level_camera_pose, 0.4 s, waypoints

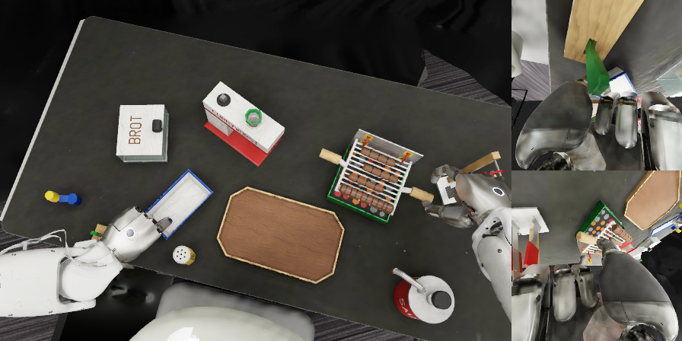R 363 834 180, -31 94 15, -43 0 -90, 41, tips -45 -76 201, -41 -125 201, -17 -80 100, 3 -81 93, 21 -87 83. L -222 951 124, 7 95 30, 59 -28 76, 0, tips -28 98 190, -29 105 191, -12 80 100, 8 81 93, 26 87 83. Camera 972, 0 96 26, 100 0 0
R591709295469594515457500410041t500500500i500500500m500500500r500500500l500500500 L444738281507595530559472576000t500500500i500500500m500500500r500500500l500500500

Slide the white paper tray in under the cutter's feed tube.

R591709295469594515457500410044 L446728282507595529558472577000
